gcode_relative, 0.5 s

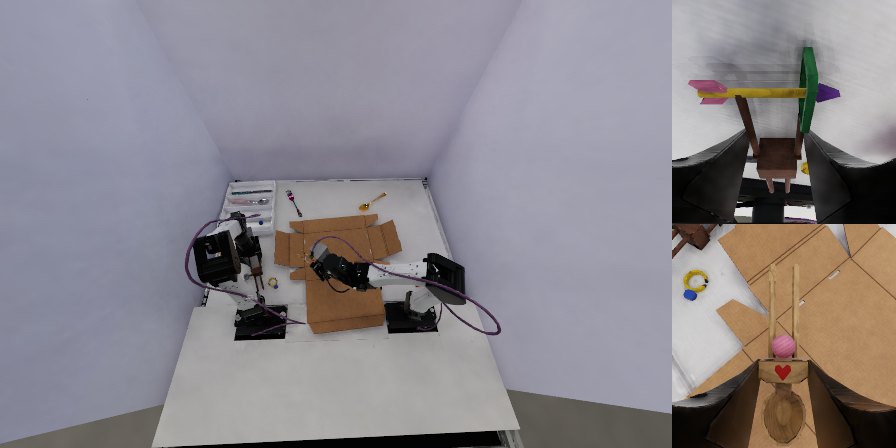R 171 71 125, 55 68 -49, 79 -62 4, 40. L 241 371 24, -2 1 -100, 35 -94 -2, 48. Camera -167 16 957, 54 -3 -84, -3 -100 1

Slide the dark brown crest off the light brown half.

T1 G91 G1 X0.0 Y0.0 Z0.0 A0.0 B0.0 C0.0 S0.0
T2 G91 G1 X-1.4 Y-1.1 Z-0.9 A0.0 B0.0 C-0.5 S67.9
